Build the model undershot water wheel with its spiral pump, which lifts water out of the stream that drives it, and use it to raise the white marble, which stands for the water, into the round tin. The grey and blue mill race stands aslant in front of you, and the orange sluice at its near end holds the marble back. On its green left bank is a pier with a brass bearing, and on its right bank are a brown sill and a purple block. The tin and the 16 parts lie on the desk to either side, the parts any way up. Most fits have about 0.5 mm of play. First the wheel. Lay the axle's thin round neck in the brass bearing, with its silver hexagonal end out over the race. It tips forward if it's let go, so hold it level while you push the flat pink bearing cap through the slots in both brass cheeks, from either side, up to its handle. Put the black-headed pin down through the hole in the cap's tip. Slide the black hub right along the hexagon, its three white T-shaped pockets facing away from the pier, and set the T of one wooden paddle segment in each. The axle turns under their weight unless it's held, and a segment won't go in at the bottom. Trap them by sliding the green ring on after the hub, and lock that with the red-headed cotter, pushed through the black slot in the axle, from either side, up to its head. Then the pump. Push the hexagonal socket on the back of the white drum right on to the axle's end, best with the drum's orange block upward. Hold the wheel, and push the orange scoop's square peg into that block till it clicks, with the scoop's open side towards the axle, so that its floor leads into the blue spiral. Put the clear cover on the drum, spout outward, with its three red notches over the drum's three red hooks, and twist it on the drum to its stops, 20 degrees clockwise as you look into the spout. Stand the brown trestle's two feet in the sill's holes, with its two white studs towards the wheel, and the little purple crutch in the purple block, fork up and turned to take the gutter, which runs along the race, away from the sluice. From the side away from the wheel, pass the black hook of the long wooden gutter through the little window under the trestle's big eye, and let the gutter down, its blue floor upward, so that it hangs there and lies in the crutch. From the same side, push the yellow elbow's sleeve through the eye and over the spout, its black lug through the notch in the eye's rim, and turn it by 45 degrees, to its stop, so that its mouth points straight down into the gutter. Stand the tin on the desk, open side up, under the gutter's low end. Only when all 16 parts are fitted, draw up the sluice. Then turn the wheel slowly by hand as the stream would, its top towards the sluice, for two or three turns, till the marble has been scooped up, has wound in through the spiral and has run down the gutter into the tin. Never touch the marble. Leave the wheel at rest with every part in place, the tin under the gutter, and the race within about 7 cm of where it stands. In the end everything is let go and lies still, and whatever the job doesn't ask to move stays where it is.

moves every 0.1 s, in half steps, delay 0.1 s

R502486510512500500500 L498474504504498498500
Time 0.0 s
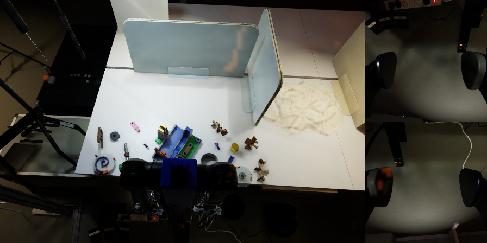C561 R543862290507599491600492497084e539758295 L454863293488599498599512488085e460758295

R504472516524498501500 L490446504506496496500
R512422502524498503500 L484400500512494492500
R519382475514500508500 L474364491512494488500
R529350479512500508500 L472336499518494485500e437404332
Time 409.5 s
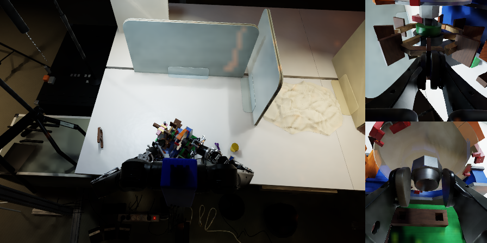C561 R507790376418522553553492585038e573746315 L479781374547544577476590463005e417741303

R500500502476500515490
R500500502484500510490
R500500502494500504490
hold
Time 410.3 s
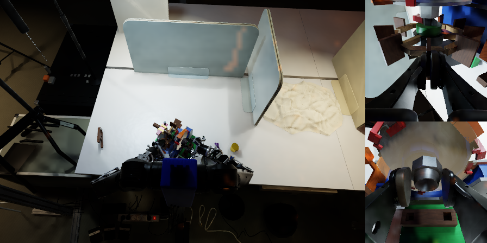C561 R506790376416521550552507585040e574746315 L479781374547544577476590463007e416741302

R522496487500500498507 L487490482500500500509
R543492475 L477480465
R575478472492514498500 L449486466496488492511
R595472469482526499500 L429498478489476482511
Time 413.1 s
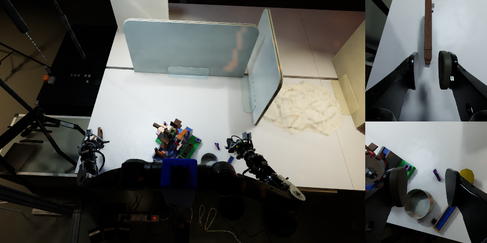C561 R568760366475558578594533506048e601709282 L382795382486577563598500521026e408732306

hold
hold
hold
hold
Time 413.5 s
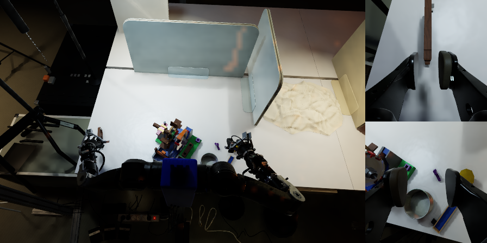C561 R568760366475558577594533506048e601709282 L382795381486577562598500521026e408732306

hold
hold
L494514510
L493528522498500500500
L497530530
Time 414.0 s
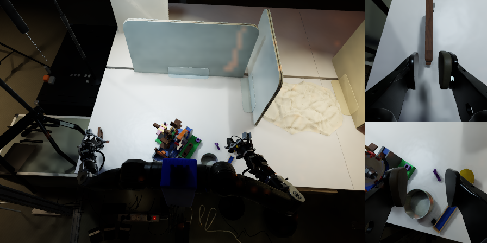C561 R568760366475558577594533506048e601709281 L381797382486578561598501521026e409733308

L503522534
L501516530
L499516524
L501508518502498500474
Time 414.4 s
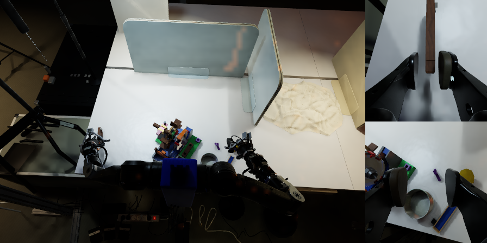C561 R568760366475558577594533506048e601709281 L380803386486578561598500522026e413735317

L502502512502498500474
L504500508502500500487
L502500506500502500489
L502500504500502500489
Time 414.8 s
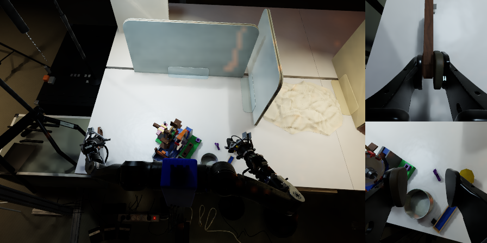C561 R568760366475558577594533506048e601709281 L380803387486578561597500522012e414735319

L502498504502500502489
hold
hold
hold
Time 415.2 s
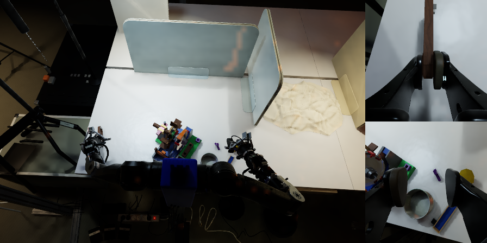C561 R568760366475558577594533506048e601709281 L380803388486578562598500522012e413735319

hold
L498476498
L500450498
R502488512512498490536e488526486 L504416496502506502490
R503478524523496481536e486534486 L508396492502510504490
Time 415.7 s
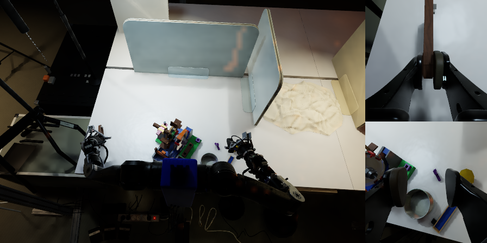C561 R569760366476557578595529509060e600711281 L383795389487577562598498522012e410733313

R503462542539496475523 L520384487504514504490
R506452550547492469505 L526380485506516506490
R499454548547490467500 L531382483506520506490
R499454546547490465500 L537384481504520506490
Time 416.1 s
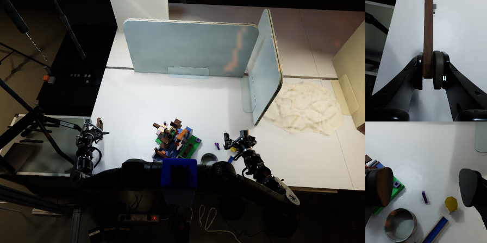C561 R569752374480539590598507519083e599716281 L387775388492574567599498514012e403724303

R493458542547488467500 L553394478508526508490
R489456540547486467500 L569406478510534510490
R481458533547484467500 L593436471512542508490
R473458529547482467500 L609454469516546508490e509506454
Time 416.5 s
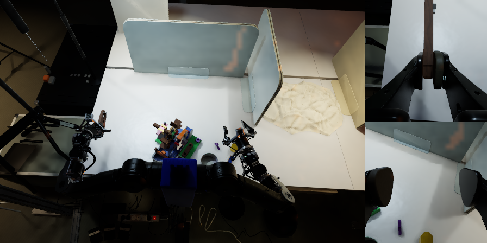C561 R566741382476508597592470525083e597722285 L401752385505566575600502492012e399713294

R465460521545480469500 L619480464518548505490e517528455
R458460515543478469500 L623494464520548501490
R450464508543474469500 L625502468520550501490
R448468504543472469500 L627500470522550501490
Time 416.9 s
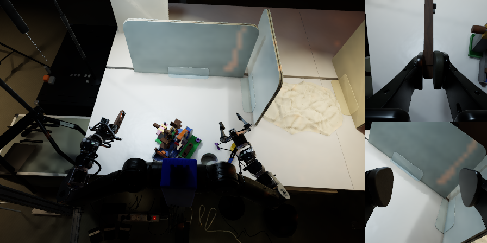C561 R557733384459485590577441525083e595726290 L424748380528555579591511460012e401716288

R448476498541472467500 L629502470520550501490
R446482494539470467500 L629500470522550501490
R446490488537468467500 L627494474524550501490e516540513
R447498484537466467500 L627492474524550501490
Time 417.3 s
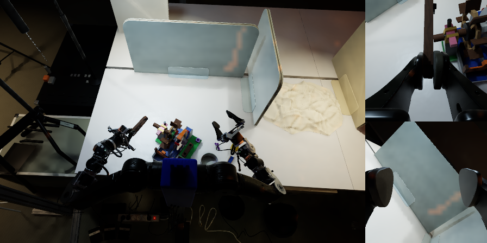C561 R546729382436475572554418520083e594729295 L448750373553546571571522433012e403721288

R447506478535466465500 L627490478526550501490
R447512476535464465500 L629488478526552499490
R449518472533462465500 L629486478526552499490e518542559
R455522471531464463500 L629484480528550499490e520538571
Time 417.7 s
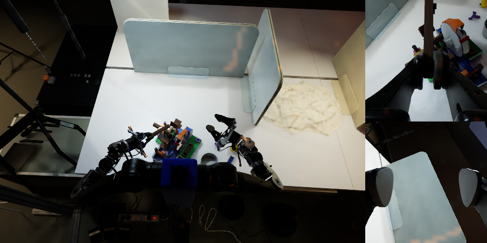C561 R535732376414479546527404508083e593730301 L473750367574538555543535417012e408730295

R465528471529464463500 L627488478528552501490
R471532471527462461500 L629490478526552501490
R481540475525462459500 L627502480526550499490
R489542474525460459500 L626512482526548497490e553536592
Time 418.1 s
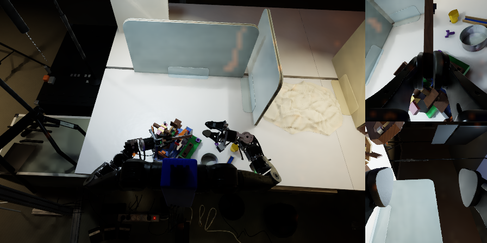C561 R530738370403496523503400494083e593729307 L494751362587534535515549414012e414738306

R499548476523462457500 L614538482520544497490e547522587
R505552478523462457500 L598560483520540501490
R513556478521462457500 L574564490514530504490
R517558479519462455500 L560554490508522500490e536506553
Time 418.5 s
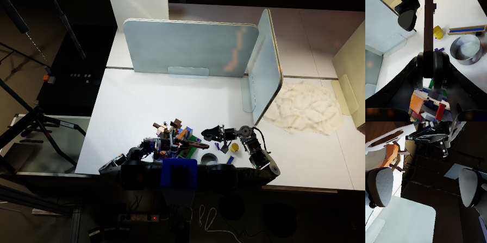C561 R530750364404528494474407473083e593727314 L515763358594532511488561422012e424744320

R521560479517462455500 L534526499506510498490e513492542
R521560479519462455500e505472536 L510508504504504502490
R517550483515468464500e509468530 L500496506
R520540485511474468500 L500496504
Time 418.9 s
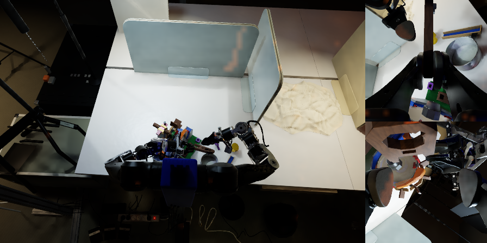C561 R534762360421556477458422454083e593725320 L520766357595531507485563424012e427744325

R514518494507486482500 Le494490514
R504506494502494494500 Le492490514
R502502494 L496500502
R502502496 L498500504
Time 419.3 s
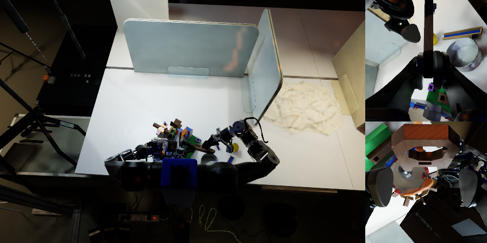C561 R535764360426563475455427449083e593723322 L520766357595531507485563424012e426743326

R502502496
R502502496
R502502496
hold
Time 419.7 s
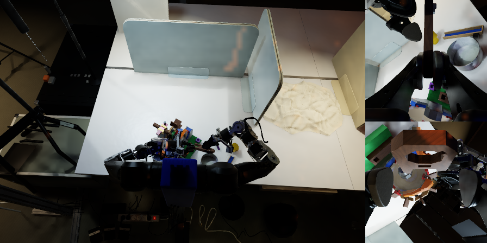C561 R535764359427563475455427449083e593723322 L520766358595531508485564424012e426743327

hold
hold
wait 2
R494512494500502500500
R488522488
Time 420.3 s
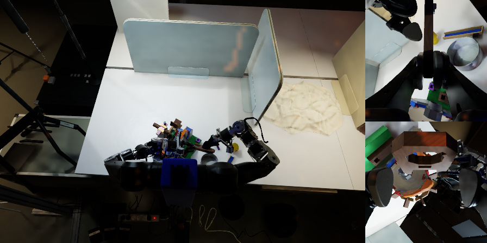C561 R535764359427564475455428448083e593723322 L520766358595531507485563424012e426743327

R482522487
R478522487496502500500e500496506
R474520489e500492510
R478520489
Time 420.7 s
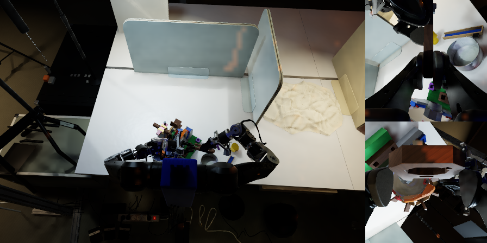C561 R531769356427563475454427450083e593723322 L520766358595531507485563424012e426743327

R488508498500500500473
R494504500500500500473
R494502500500500500484
R494500500500500500486
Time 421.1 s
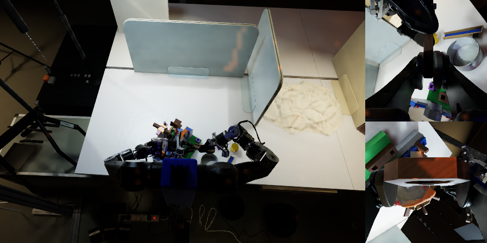C561 R531770356427564475453427450071e593723322 L520766358595531507485563424012e426743327

R494500500500500502486
R494500500500500502486
R496500500
hold
